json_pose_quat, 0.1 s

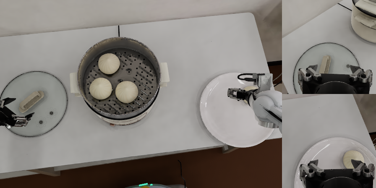R 532 -392 128, 46 -5 -89, -13 -99 0, 90. L 532 426 136, 51 -33 -80, -65 -76 -10, 90. Camera 188 18 1241, 31 -2 -95, -8 -100 0
{"right": {"position": [0.532, -0.392, 0.128], "rotation": [0.013, 0.970, -0.063, 0.236], "gripper": 0.090}, "left": {"position": [0.532, 0.426, 0.136], "rotation": [0.066, 0.884, -0.343, 0.312], "gripper": 0.090}}

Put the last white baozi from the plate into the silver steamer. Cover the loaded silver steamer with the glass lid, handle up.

{"right": {"position": [0.521, -0.425, 0.108], "rotation": [0.020, 0.969, -0.075, 0.233]}, "left": {"position": [0.550, 0.442, 0.128], "rotation": [0.081, 0.885, -0.370, 0.272]}}
